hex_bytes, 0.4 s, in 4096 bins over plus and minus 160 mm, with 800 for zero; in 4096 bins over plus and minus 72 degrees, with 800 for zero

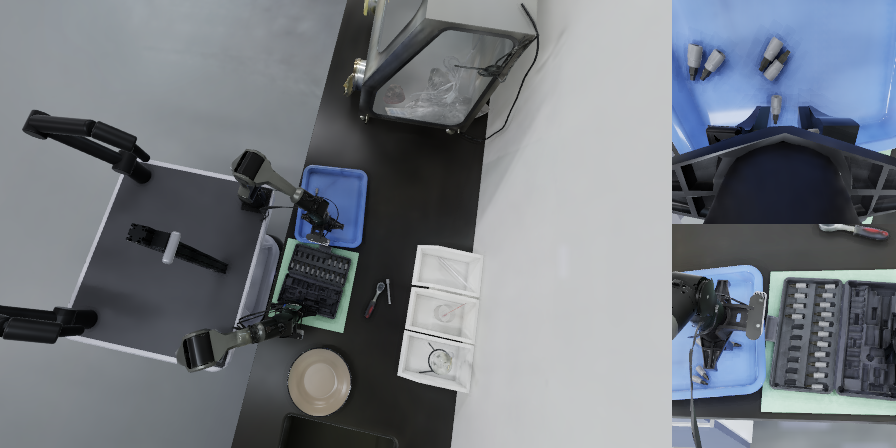R -127 1307 40, 10 94 34, 99 -5 -15, 0. L -31 1295 330, 7 100 -3, 96 -7 -27, 26. Camera 1337, 1 97 26, 100 -1 0

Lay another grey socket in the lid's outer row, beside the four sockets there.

7FF7FC800800800800FFF80E7AB8FF8678187F9B27
